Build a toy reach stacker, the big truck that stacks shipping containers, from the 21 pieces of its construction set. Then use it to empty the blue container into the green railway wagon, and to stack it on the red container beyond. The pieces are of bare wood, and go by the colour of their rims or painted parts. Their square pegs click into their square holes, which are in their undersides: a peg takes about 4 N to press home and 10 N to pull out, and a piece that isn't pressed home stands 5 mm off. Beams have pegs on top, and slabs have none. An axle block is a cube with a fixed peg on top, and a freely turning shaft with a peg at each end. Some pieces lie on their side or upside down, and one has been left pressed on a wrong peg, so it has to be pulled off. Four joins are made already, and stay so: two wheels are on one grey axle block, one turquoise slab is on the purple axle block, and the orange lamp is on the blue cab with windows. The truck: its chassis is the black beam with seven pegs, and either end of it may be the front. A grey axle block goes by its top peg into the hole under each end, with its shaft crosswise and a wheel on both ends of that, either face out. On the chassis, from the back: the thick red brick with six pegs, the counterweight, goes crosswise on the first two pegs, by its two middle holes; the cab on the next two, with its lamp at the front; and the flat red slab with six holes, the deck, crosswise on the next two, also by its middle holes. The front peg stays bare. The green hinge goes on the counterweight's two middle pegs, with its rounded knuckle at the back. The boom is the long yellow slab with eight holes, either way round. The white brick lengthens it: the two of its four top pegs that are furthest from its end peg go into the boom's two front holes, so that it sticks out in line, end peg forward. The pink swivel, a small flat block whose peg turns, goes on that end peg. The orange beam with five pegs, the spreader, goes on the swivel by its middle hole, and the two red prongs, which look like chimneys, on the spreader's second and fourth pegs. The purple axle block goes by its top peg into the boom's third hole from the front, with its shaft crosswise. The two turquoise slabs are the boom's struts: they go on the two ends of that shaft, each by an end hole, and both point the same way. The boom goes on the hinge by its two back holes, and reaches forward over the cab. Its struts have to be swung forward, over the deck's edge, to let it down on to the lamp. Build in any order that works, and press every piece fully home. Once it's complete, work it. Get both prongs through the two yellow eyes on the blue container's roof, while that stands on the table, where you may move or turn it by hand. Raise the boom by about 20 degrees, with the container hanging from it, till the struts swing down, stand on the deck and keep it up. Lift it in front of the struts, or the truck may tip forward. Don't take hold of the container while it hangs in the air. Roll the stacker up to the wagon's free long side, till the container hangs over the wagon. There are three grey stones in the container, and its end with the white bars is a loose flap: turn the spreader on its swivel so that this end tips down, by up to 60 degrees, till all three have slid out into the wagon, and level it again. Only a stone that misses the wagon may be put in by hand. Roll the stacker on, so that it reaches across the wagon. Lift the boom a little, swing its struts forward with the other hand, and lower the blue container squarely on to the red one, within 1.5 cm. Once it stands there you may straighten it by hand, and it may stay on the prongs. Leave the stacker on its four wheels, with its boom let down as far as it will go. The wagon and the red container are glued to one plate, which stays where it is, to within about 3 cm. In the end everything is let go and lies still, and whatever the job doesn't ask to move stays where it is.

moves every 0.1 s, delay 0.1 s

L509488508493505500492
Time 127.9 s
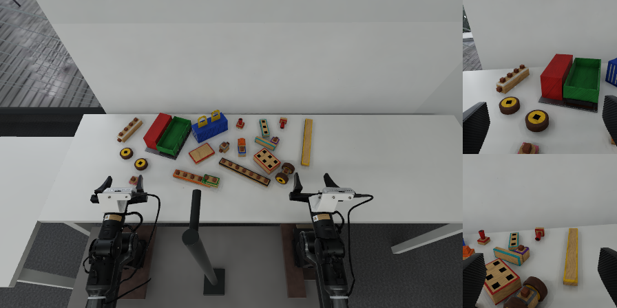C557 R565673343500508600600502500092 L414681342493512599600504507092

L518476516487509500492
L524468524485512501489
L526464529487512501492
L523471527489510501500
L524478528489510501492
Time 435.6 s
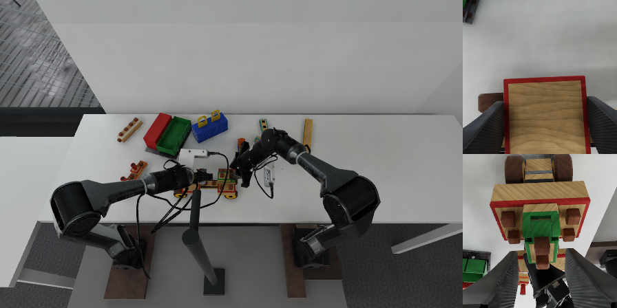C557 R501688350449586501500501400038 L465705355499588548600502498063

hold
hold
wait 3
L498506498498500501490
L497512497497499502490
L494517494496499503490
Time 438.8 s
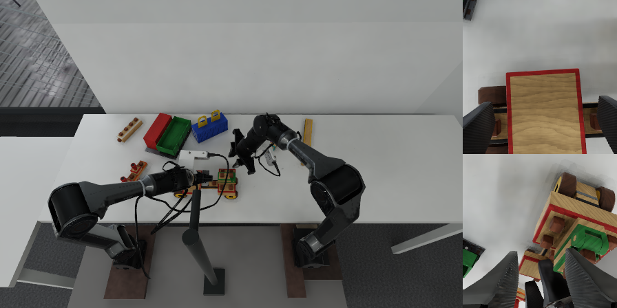C557 R502687363461592502539519410038 L465701351500588548600501497083

R509501524512480491500 L499486492
R510502525512480490500 L500495496
R510503525512480490500 L501497498
R510504525512480490500 L501497498
R511505525512479489500 L501497498
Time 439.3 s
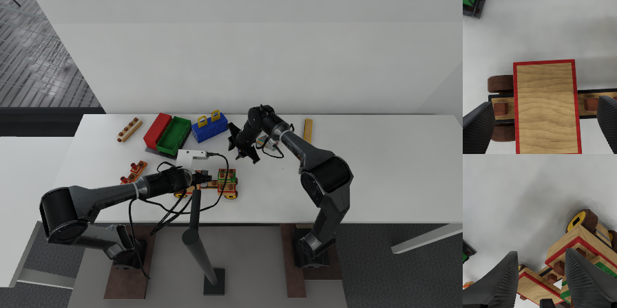C557 R504689372470595506565525428038 L465698349499588548600502498083

R511506526512479489506 L501497499
R512507526512479488506 L501498499
R512508526511479488509
R512509526511479488506
R512510526511479487507
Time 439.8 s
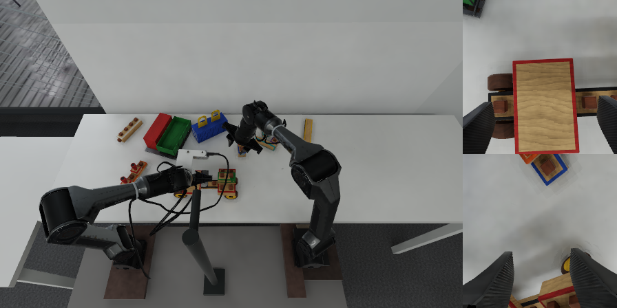C557 R506694381480598509585522453049 L465698349499588547600502499083

R513510527511479487505
R512510528511479487505
R512509529512479487500
R509502522510486491500
R508500521510487492500
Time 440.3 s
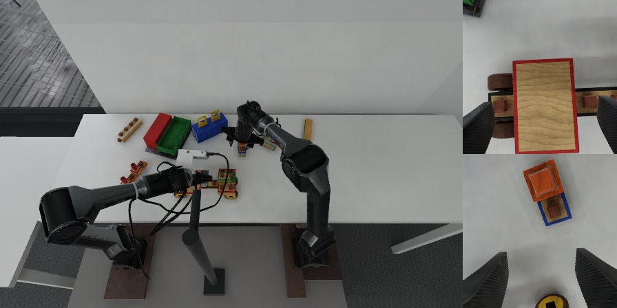C557 R509702388492599512597511479055 L465698349499588547600502499083

R508499521510487492500
R508499521510486492500
R507497517508489494500
R506495515508491495500
R506493515508492495500
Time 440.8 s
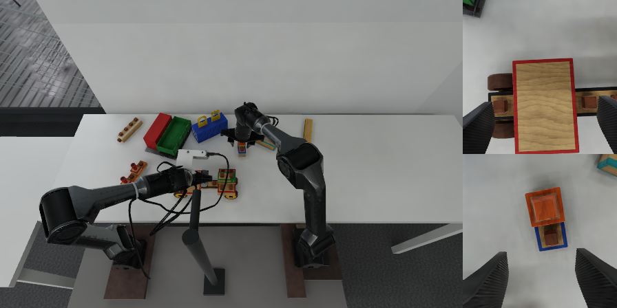C557 R510705392496599515600505492055 L465698349499588547600502499083

R506493516509491495500
R506493516509491495500
R506494516509491495500
R506494516508491495500
R505491514508493496500
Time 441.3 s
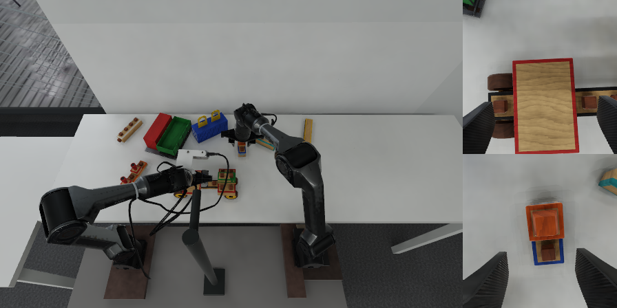C557 R511708395499598518600501502055 L465698349499588547600502499083

R505489511507495497500
R504487510507497498500
R504487509507498498500
R504487509506498498500
R504487509506498499500
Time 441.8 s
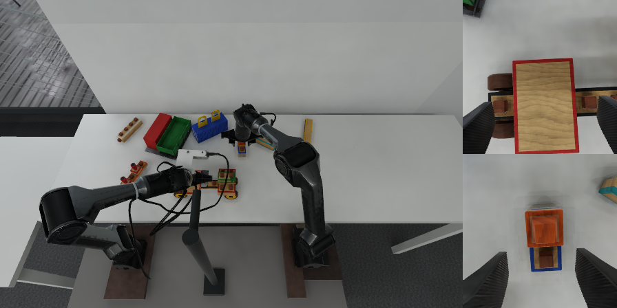C557 R512708396500598519600499504055 L465698349499588547600502499083

R503488507505498499500
R502490505504499500500
R501492503
R500495502
hold
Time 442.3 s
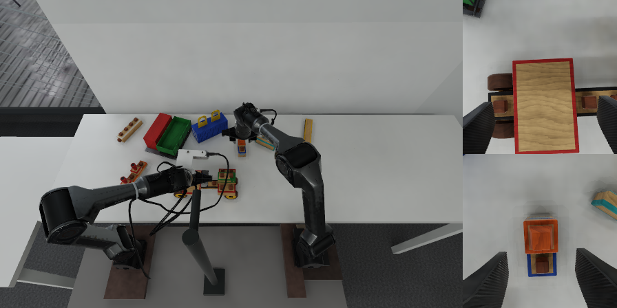C557 R512706398501597523600498506055 L465698349499588547600502499083

hold
hold
R500514505
R500528509501500500500
R500528508
R502534507
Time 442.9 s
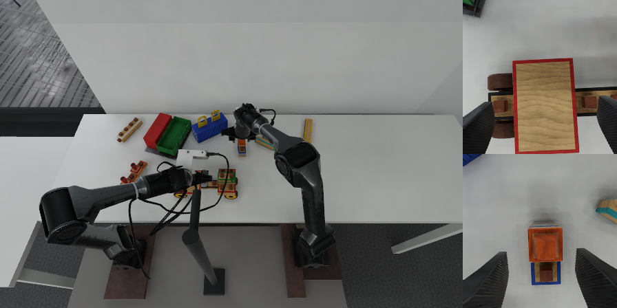C557 R511709401499597526600499507055 L465698349499588547600502499083

R503536507
R504530506
R504524504
R504516501
R504510500
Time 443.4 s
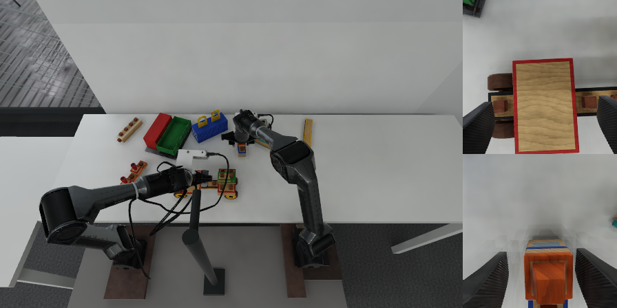C557 R511718403500597525600498507055 L465698349499588547600502499083

R504508499
R504508499
R504508499
R504508499
R503506499499501499460
R502504499499501499460
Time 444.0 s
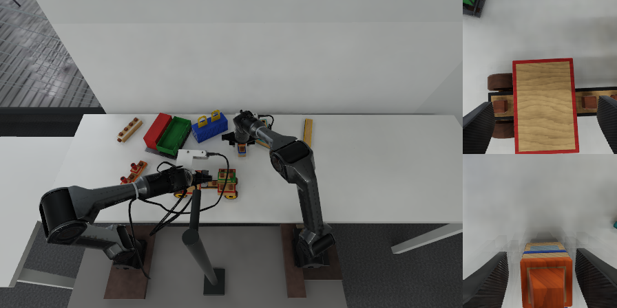C557 R512719403500597525600498506041 L465698349499588547600502499083

R501502499500500500460
R500501499500500500471
R500501499500500500471
R500501499500500500471
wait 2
R498491497500498500490 L485497498499500498500
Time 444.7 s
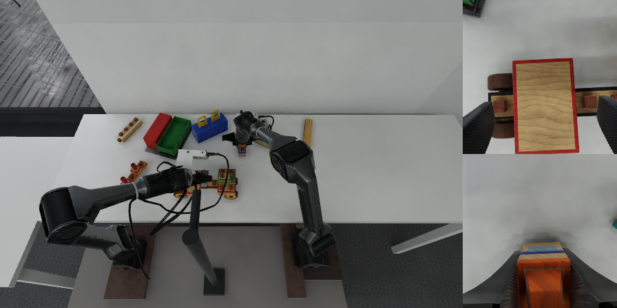C557 R512719403500597525600498506031 L465698349499588547600502499083

R496481495499497499490 L471495495498500497500
R495473494499495499490 L460495493498500496500
R487469490500490500490 L458497492498500496500
R479468488501486501490 L460497492498501495500
R474472484501483501490 L463497492497501495500
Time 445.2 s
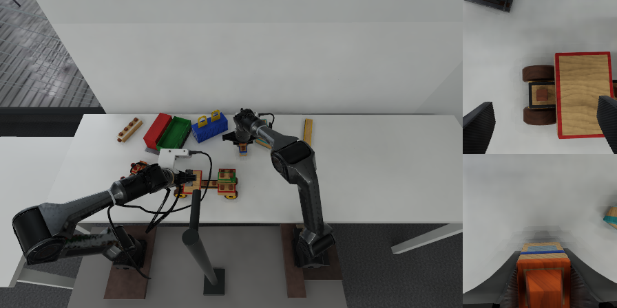C557 R512714401501597524599496513031 L449694346502589545600497500083

R473475482501482501490 L464497492497502494500
R473475481501482501490 L464497492497502494500
R475476481501482501490 L464498492497502495500
R476478479500482501490 L464498492497502494500
R477479478500482501490 L465497493498502493500
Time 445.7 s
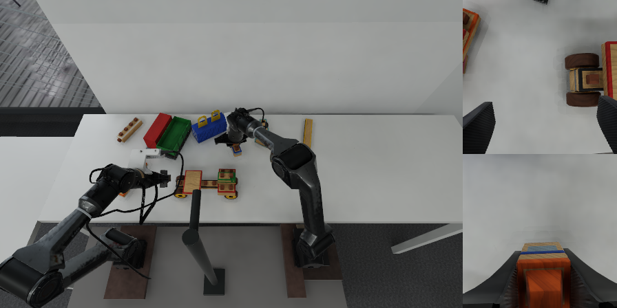C557 R502708395495597524593496536031 L431690342508590542600491500083

R477480477500482501490 L467497494498502493500
R474478474500479501490 L482499499499502494500
R472476470501476501490 L496500503500502494500
R470474467501474502490 L504499507501500494500
R470473465501474502490 L506499508501498495500
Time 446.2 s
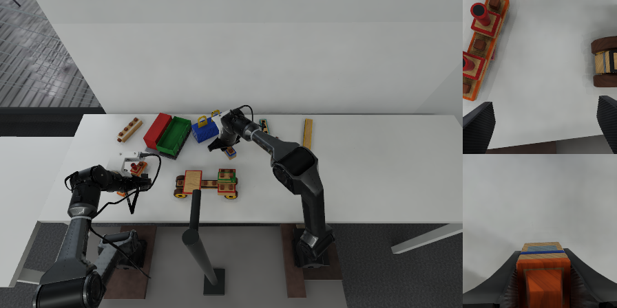C557 R494701386488597523579495561031 L421689339512591539599489497083

R471474465501474502490 L507499508501498495500
R473475464502474502490 L507499508501498494500
R474475463502473502490 L505499508501498495500
R475475462502473503490 L503499506502498497500
R476476461502473503490 L500500505
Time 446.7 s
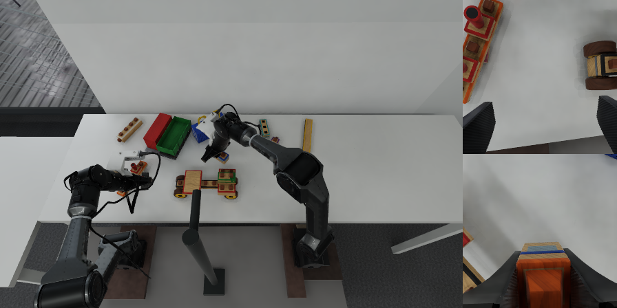C557 R484692373480596520553493585031 L423689340515590541599484498083

R476476461502474503490 L499501503
R477477460502474503490 L500502501
R479479459501474503490
R479485459501473503490
R479491459500473502490
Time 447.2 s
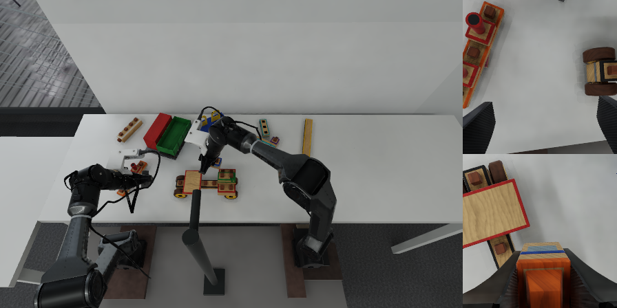C557 R477685360472595516520490597031 L423688341515589542599484499083

R483509468497480499490
R488521478495488497490
R491527485493493496490
R491527489493496496490
R491519491495497498490
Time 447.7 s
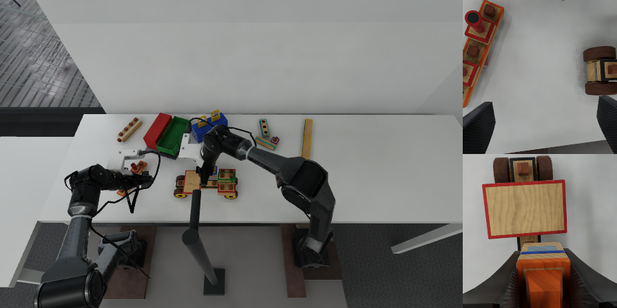C557 R475692353476597508502492600031 L423689341515590542599484499083

R493515492496498500490
R494513492496498501490
R494512493497498501490
R495511493497498501490
R494510493496499502490
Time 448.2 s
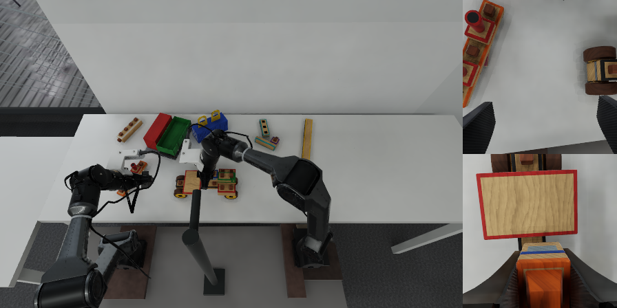C557 R476697352478597507501493600031 L423689341515590542599484499083

R495510493496499502490
R495510493496499501490
R495508493496499501490
R494505494497499501490
R494503494497499502490
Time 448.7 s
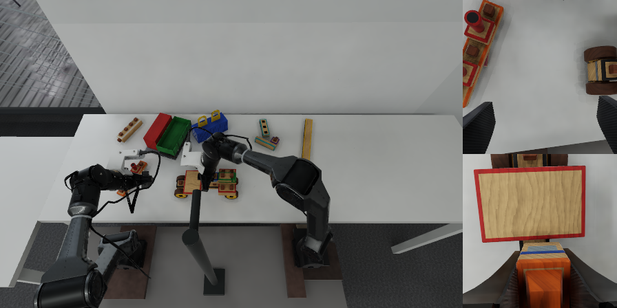C557 R476700352478597506501494600031 L423689341515590542599484499083

R494502494497499502490
R494501494497499502490
R494501494497499502490
R495500495497500501490
R496500497
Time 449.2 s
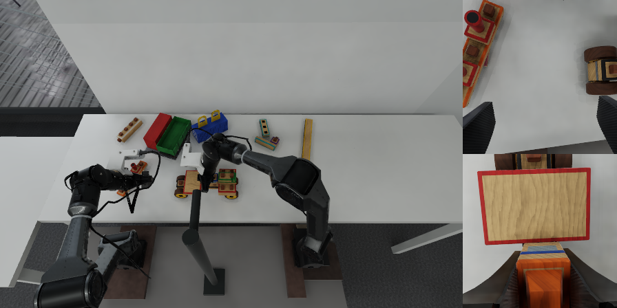C557 R475701351477597504500496600031 L423689341515590542599484499083

R497499498
R499498498
hold
hold
hold
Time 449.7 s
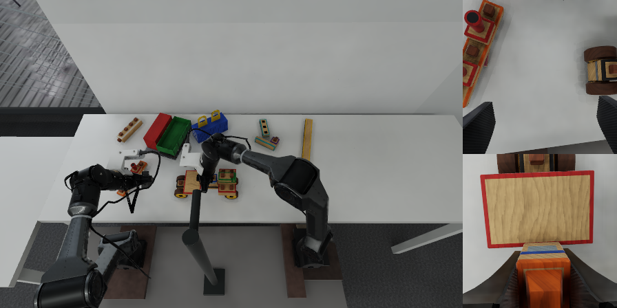C557 R475701350477597503501497600031 L423689341515590542599484499083

hold
R502500500500500501490
R504499500499500502490
R504499499
R503499500
R503501502
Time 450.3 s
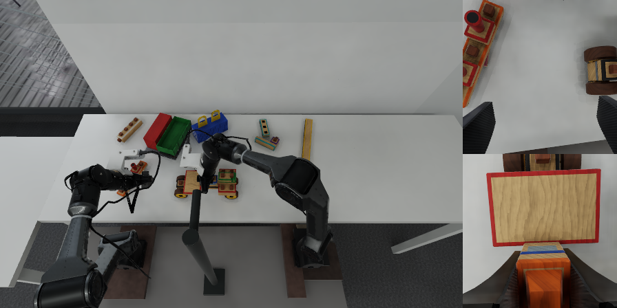C557 R475701349476597501500499600031 L423689341515590542599484499083

R502504503
R502505503
R502506503
R503507503
R504508503
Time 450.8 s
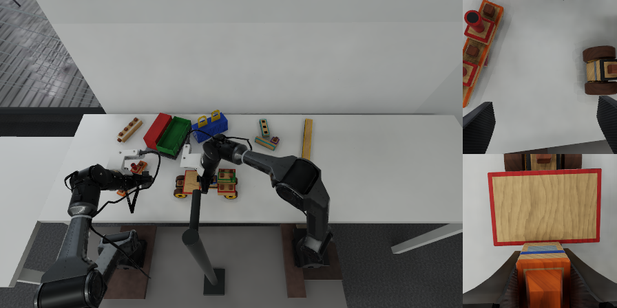C557 R475701349475597502500498600031 L423689341515590542599484499083

R504508503
R505507503
R505507503
R505508502
R505507503
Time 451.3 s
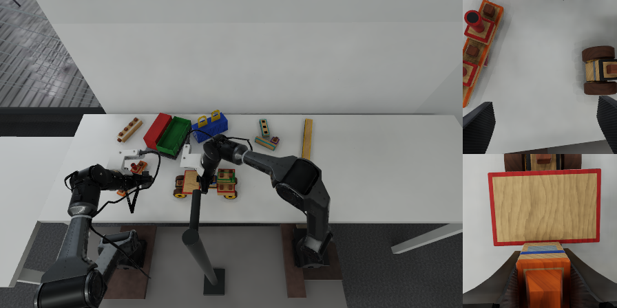C557 R474701349474596502500498600031 L423689341515590542599484499083

R505507503
R505507502
R504506502
R504506502
R504505501
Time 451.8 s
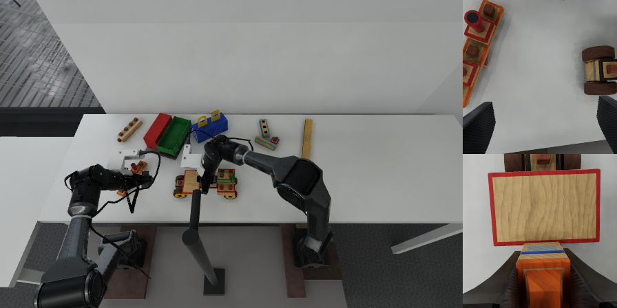C557 R474701349473596502500498600031 L423689341515590542599484499083

R504505501
R504505502
R504505502
R504506501
R504506501
R503505501
R503505501
R503505501
R503500502
R504495502
R504496503
R504498503
R502497504
R499494501
R497494501
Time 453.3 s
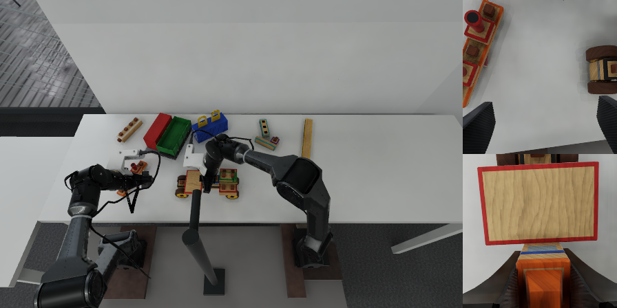C557 R477703351476597501501499600031 L423689341515590542599484499083

R497495501
R496495500
R496495500
R496495499
R497495498
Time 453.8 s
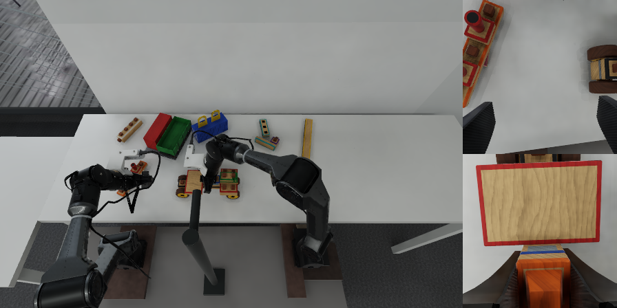C557 R477704351477597501501499600031 L423689341515590542599484499083

R497494499
R498495500
R497495501
R497494502
R496494502
R495494502
R495495502
R494494502
R493494501
R493494501
R493494500
R494494499
R494494499
R495494498
R496494498
R497494499
R496495499
R495496500
R495496500
R496495500
R496495500
R495495500
R496496500
R496496500
R496496500
R496496500
R497497500
R497497500
R497497500
R498497500
R498498500
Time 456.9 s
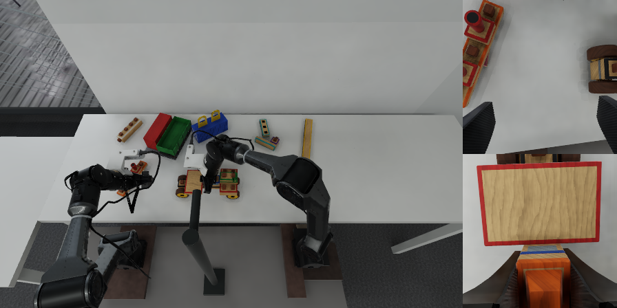C557 R477704351476597502500498600031 L423689341515590542599484499083

R499498500
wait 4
R501506498499500499490
R502512496498500498490
R504518495497500497490
R507523494497499495490
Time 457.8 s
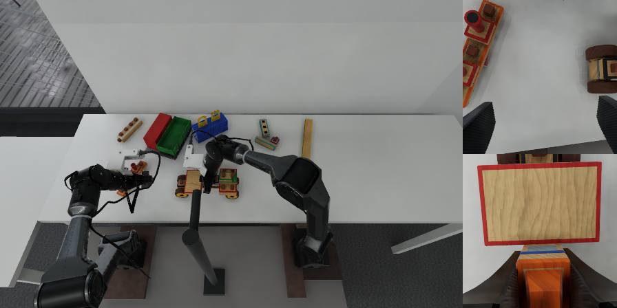C557 R476704351475597502500498600031 L423689341515590542599484499083

R509526492496499494490
R512530491495499492490
R513529491495500492490
R513528491495500492490
R513528491494499492490
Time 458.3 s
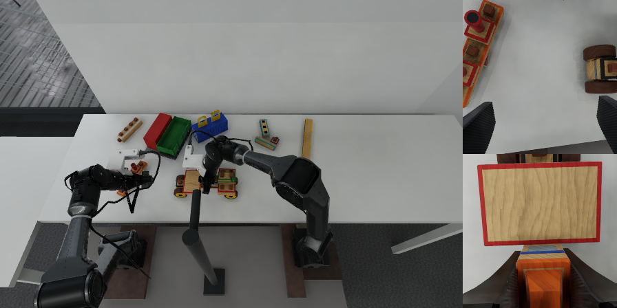C557 R475704351474597503500497600031 L423689341515590542599484499083

R514528491494499492490
R511520494496500494490
R507511496498500497490
R505507497498500498490
R504503499499500499490
R504503498
R504505498
R504505498
R504505498
R504505498
R504505498
R504505498
R504504498
R504504499
R504504499
R503504499
R503504499
R503503499
R502503499
R502503499
R502503499
R502503499
R501502499
R501502499
R501502499
R501502499
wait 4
R501505498499500499490
R501508497498500498490
R504516495497499496490
R507523493496499494490
R509528492495499492490
R511532490494499491490
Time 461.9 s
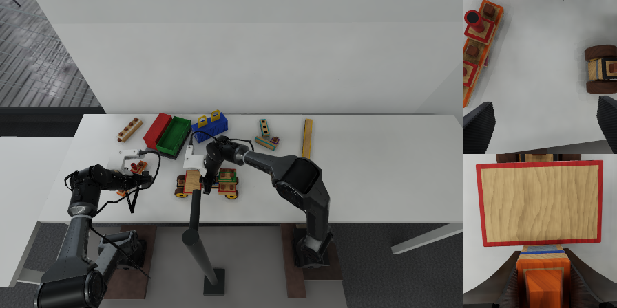C557 R476705351475597502500498600031 L423689341515590542599484499083

R510528490494499492490
R509527491495499492490
R509527491495499492490
R509527491495499492490
R504516494497499495490
R500506497499500499490
R497500499500500500490
R496494499501500501490
R496496499
R497497499
R497497499
R497497499
R497497499
R497497499
R497497500
R497497500
R497497500
R498497500
R498497500
R498498501
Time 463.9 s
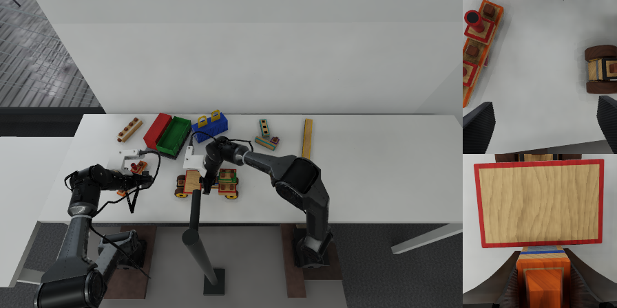C557 R476705350475597502501498600031 L423689341515590542599484499083

R499498501
R499498501
R500498501
R500498501
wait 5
R500499500500499501522
R500499500500499501522
R499499500500499501518
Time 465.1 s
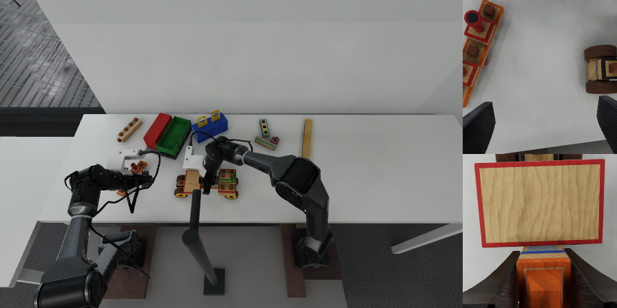C557 R476705350475597502499498600049 L423689341515590542599484499083

hold
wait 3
R502492500500502500500
R504484499
R508472499
R511461500
